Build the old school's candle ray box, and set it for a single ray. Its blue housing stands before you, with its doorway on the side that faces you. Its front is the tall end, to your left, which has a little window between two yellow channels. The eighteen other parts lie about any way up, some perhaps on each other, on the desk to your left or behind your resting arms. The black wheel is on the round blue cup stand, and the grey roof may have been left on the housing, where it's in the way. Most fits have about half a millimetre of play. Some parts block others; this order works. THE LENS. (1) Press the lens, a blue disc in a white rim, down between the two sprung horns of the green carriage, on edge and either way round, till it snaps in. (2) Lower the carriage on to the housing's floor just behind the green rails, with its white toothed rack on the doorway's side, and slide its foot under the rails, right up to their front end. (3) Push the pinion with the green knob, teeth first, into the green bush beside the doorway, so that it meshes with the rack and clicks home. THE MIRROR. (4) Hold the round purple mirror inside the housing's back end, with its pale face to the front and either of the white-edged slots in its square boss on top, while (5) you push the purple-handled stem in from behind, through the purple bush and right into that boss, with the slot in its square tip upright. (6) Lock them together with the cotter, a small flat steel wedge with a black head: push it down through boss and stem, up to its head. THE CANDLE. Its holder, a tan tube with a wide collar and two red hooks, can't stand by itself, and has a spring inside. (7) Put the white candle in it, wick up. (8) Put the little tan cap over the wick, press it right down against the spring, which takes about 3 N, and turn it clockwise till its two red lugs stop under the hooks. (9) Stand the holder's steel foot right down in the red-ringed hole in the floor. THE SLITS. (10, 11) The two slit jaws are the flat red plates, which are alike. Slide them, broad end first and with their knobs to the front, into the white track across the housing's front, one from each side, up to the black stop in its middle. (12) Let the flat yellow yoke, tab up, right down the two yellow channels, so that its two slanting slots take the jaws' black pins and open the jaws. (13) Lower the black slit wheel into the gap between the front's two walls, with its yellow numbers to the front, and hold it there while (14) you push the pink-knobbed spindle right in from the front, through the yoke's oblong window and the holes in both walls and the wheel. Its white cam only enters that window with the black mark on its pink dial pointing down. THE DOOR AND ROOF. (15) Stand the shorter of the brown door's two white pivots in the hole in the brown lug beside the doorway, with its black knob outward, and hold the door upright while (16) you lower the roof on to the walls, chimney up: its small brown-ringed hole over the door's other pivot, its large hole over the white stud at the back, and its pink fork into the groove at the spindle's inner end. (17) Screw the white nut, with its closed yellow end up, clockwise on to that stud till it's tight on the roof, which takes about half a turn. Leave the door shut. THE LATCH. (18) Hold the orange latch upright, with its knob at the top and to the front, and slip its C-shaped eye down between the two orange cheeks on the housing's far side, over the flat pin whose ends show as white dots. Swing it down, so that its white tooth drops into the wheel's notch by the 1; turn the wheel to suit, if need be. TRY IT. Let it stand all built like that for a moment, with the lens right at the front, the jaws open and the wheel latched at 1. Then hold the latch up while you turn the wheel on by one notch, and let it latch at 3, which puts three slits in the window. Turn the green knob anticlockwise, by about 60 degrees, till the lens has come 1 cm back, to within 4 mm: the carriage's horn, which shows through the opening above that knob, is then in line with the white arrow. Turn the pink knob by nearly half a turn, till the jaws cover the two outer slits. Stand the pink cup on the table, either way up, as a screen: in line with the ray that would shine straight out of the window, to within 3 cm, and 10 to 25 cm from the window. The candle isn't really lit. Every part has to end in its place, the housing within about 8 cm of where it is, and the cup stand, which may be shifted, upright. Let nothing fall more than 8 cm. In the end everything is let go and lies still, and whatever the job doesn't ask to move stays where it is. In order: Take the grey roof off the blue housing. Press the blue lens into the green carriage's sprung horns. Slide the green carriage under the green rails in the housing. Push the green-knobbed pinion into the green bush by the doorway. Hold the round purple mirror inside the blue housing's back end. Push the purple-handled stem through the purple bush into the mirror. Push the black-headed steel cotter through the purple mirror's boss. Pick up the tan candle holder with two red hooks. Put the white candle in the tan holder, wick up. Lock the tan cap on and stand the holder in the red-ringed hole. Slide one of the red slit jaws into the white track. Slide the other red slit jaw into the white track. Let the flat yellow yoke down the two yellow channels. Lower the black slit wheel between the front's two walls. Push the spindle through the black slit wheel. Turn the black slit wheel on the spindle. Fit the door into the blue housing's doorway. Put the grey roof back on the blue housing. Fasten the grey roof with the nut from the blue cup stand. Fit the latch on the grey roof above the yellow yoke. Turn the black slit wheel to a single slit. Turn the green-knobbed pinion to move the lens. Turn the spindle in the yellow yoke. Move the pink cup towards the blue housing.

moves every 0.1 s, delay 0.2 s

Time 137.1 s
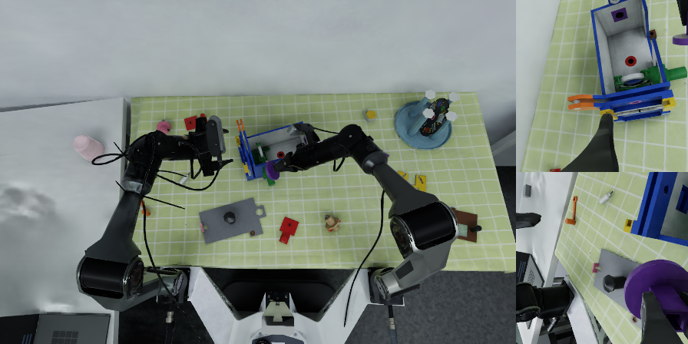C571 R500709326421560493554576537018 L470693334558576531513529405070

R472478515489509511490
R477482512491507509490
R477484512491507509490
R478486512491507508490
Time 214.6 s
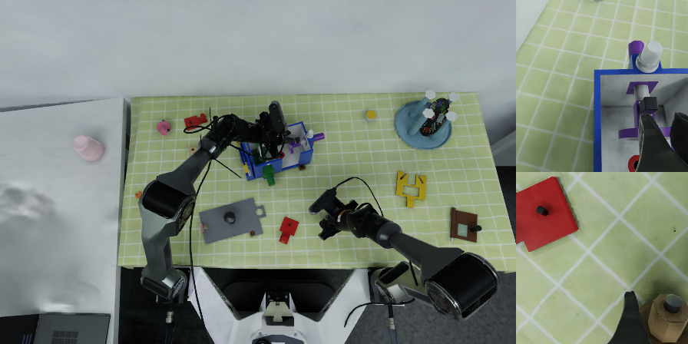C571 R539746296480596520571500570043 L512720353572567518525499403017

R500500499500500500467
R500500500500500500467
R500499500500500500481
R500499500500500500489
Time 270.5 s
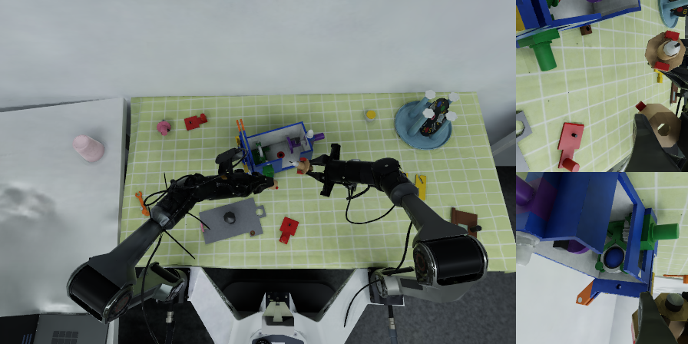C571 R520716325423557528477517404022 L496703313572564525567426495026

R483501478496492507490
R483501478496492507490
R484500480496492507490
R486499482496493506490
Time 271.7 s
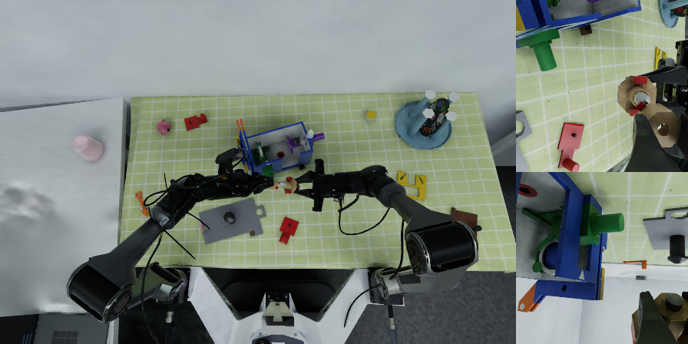C571 R511721314415552510492507401022 L496703313572564525567426495026

R494495492498498504490
R494495492498498504490
R495496493499498503490
R497497496
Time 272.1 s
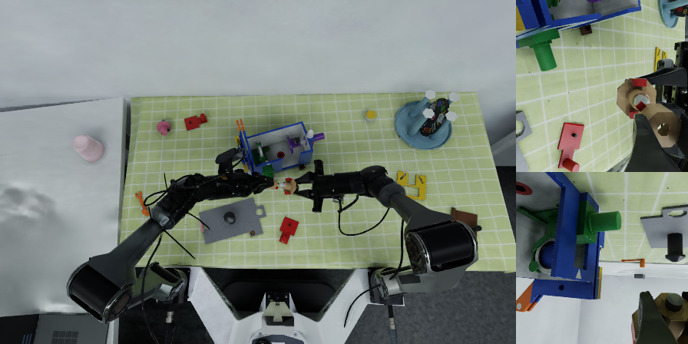C571 R511720313414551509493506400022 L496703313572564525567426495026

R498498498
hold
hold
hold
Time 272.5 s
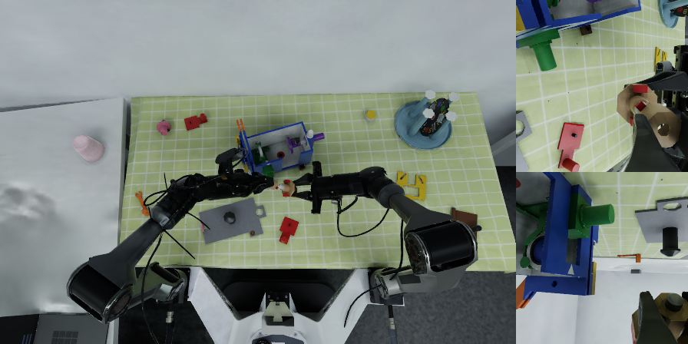C571 R510720311413549507494505400022 L496703313572564525567426495026

hold
L503503500
L506505500499499500490
L505505501
L505505501
L505506501
L505506501
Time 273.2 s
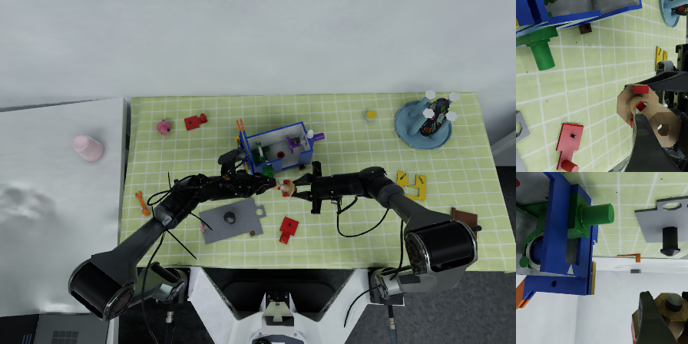C571 R510720311413549507494505400022 L497704312572565525568426496026

L505506501
L505506501
L505506501
L504504501
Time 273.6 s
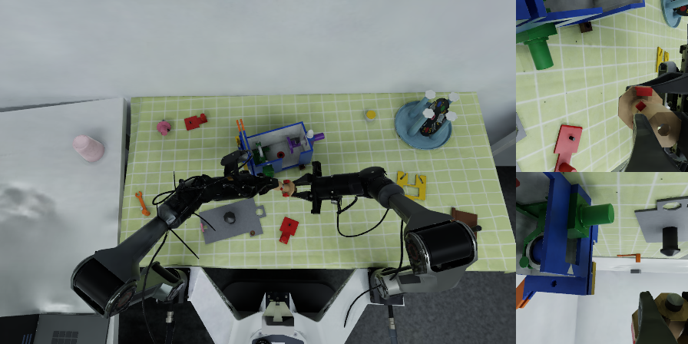C571 R510720311413549507494505400022 L499706313572565525567426497026

L502502500
hold
hold
hold
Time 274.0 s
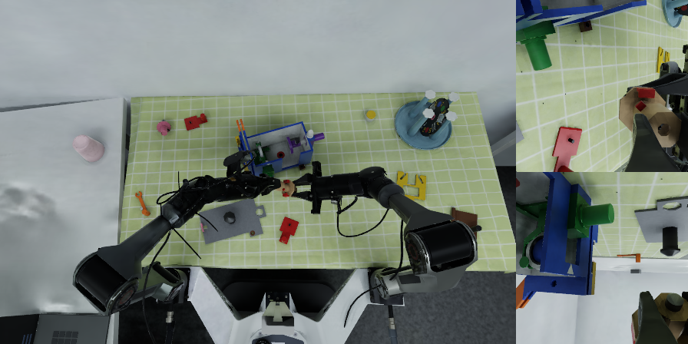C571 R510720311413549507494505400022 L500707313572565525567426497026

L500501500500499501490
L501502501
L501503500
L501503500
L501504499
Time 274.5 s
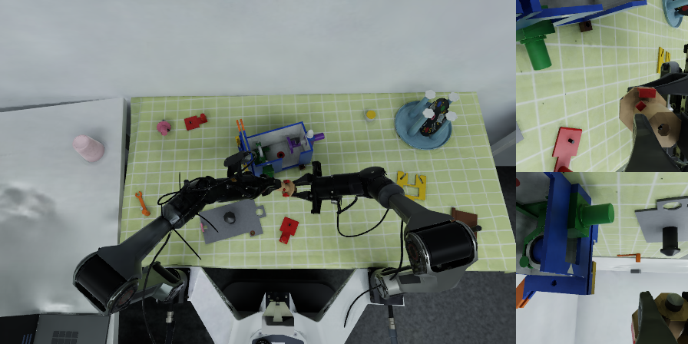C571 R510720311413549507494505400022 L501707312572565526568426497026

L501504498499500501490
L503506499
L506507500
L507508500
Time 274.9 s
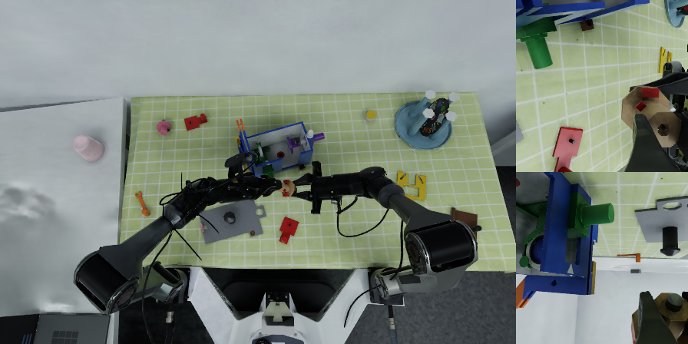C571 R510720311413549507494505400022 L501708312571565526568427497026

L507507500
L506505500
L506506499
L507507499
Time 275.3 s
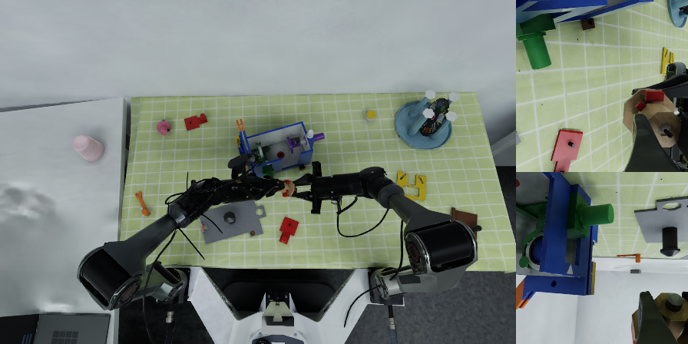C571 R510720311413549507494505400022 L503710312571566526568427498026

L506506499
L505504499
L503503499
L502502498
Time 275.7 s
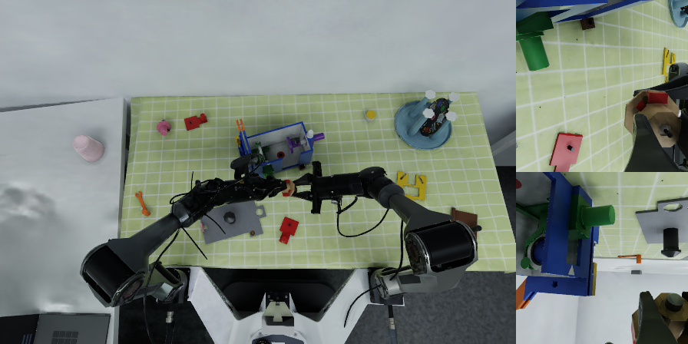C571 R510720312413549508494505400022 L504711313571566526568427498026

L502502498
L502502498
L502502498
L501501498
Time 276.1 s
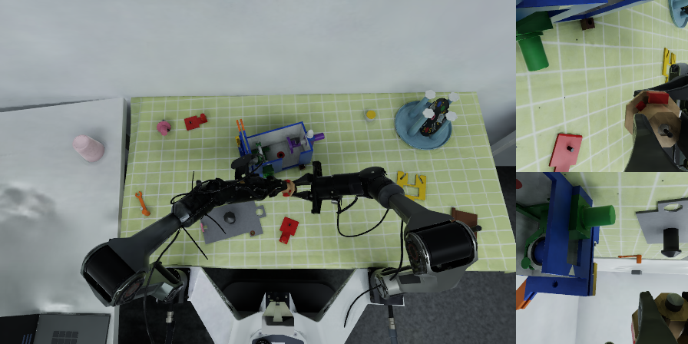C571 R510720312413549508494505400022 L505712313571566526568427498026

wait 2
L501501499503504500490
L501501499506507500490
L500500499509509500490
L500500500510510499490
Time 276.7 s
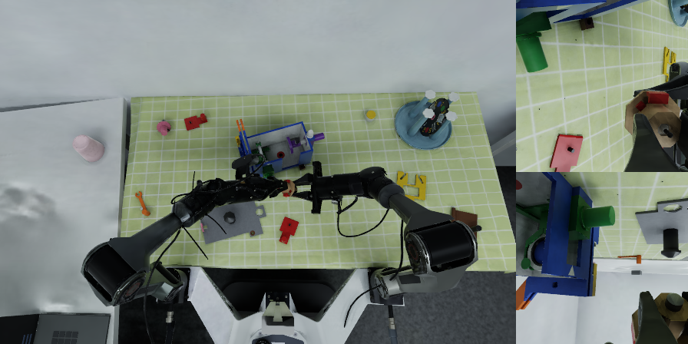C571 R510720312413549508494505400022 L505712313571565526568427495026

L500500500510510499490
L500500500510510500490
L500499500510510500490
L500499500510511500490
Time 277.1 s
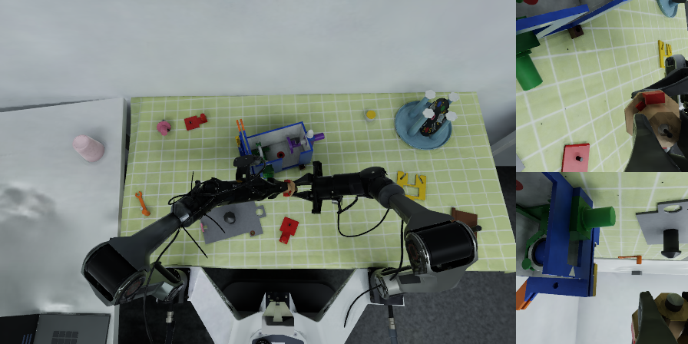C571 R510720312414550508494505400022 L505712313574562526567428480026

L500500500511511499490
L500500500511511499490
L500499500511511499490
L500499501510510500490
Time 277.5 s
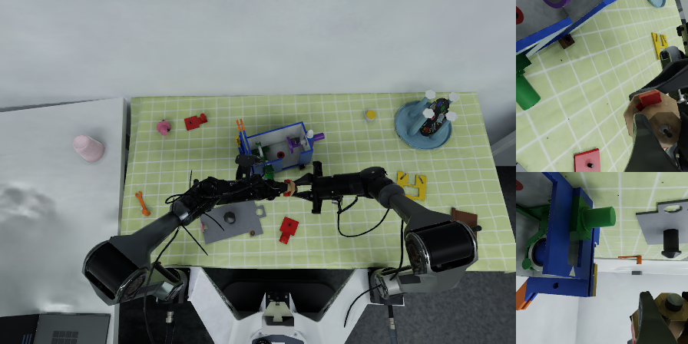C571 R510720312414550508494505400022 L505712313577558524563432463026

L500499500510510500490
L500499500510510499490
L500499500510511499490
L500499501510511499490
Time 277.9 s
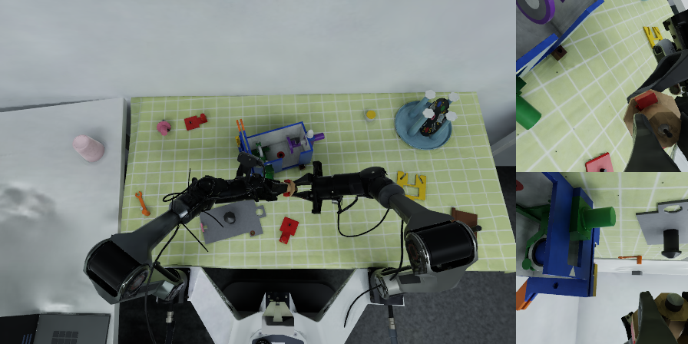C571 R510720312414550508494505400022 L505712313580556522558437448026

L500499501510511499490
L500499501511511499490
L500499501511511499490
L500499501511510499490
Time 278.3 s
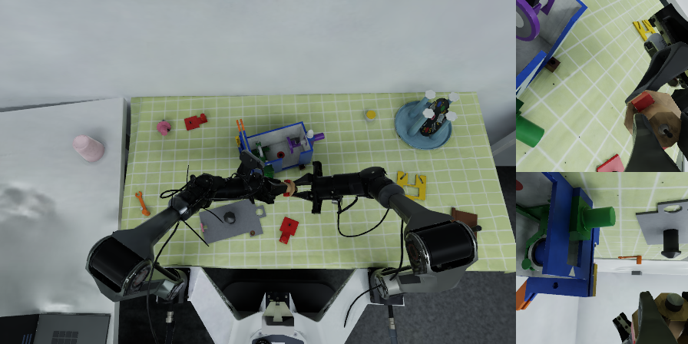C571 R510720312414550508494505400022 L505712313583553518550443434026

L500499501511510499490
L500499501511510500490
L500499501507507500490
L501499501504504500490
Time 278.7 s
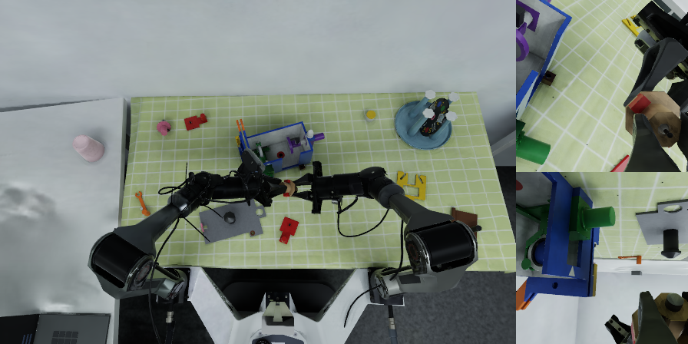C571 R510720312414550508494505400022 L505712312585550514541452423026

L501499501504504500490
L500499500504504500490
L500499500504504500490
L500499500504504500490
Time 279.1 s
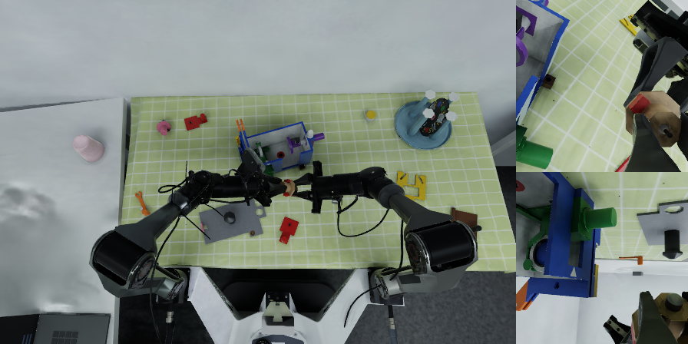C571 R510720312414550508493505400022 L505712313586550514540453421026

L500499500503503500490
L500499499503503500490
L501499499503502501490
L501499499503502501490
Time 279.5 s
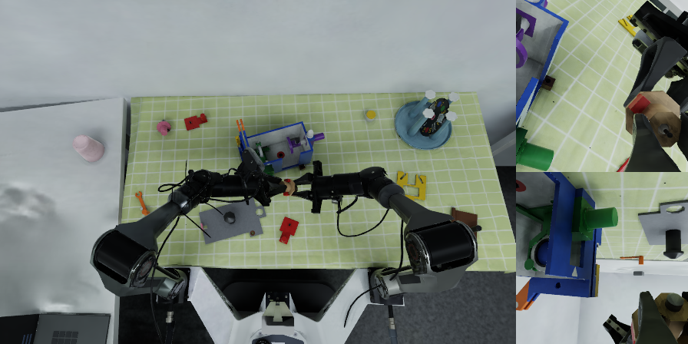C571 R510720312414550509493505400022 L505712313586549513539453421026

L501499499502502501490
R500500499
R500500500
R500500500500500500514
R500500500500500500512
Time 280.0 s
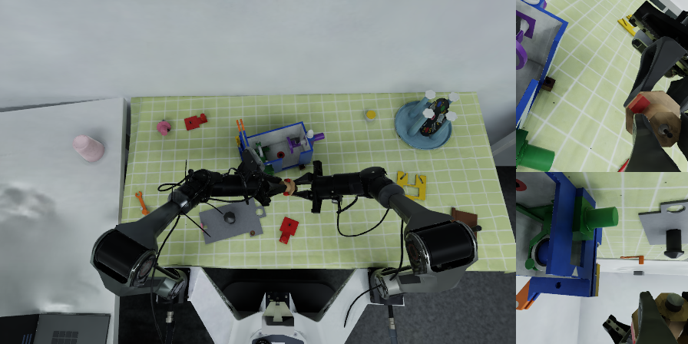C571 R510720312414550509493506400022 L505711313586549513538454420026

R501502501500501499507
R504505507501503497500 L499499502494495498490
R504505507501503497500 L499499502494495498490
R503504507501503497500 L499499502495496498490
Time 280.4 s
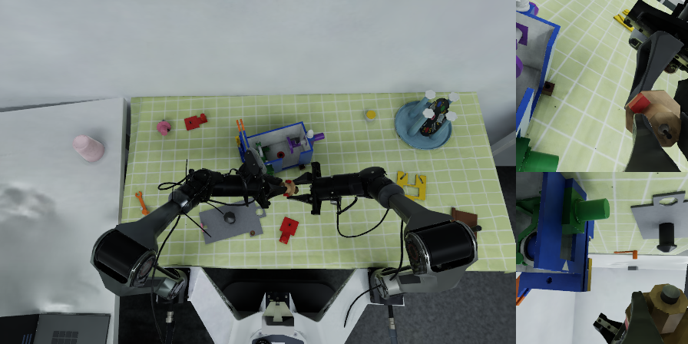C571 R509719310412547506496504400033 L506712312586550511534460415026

R506502506501503498500 L499499502495496498490
R510501506501503498500 L499499501497497499490
R515498505501502498500
R518496503
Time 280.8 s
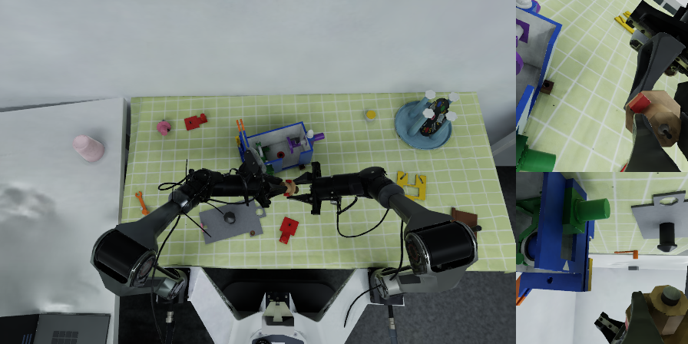C571 R509719311412548506495504400033 L506711313586550511536457417026

R516497503 L498501500
R515499504501502497500
R515501505501503497500
R516501506500503497500
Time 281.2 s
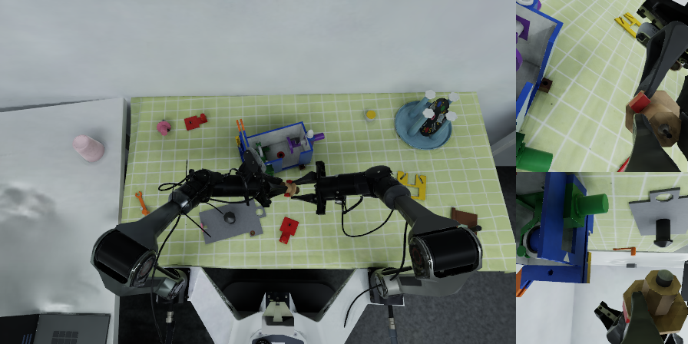C571 R512716310412547505497505400033 L506712312586550511537455419026

R516501506500504497500
R516502507500504497500
R516502507500504497500
R514504507500504497500
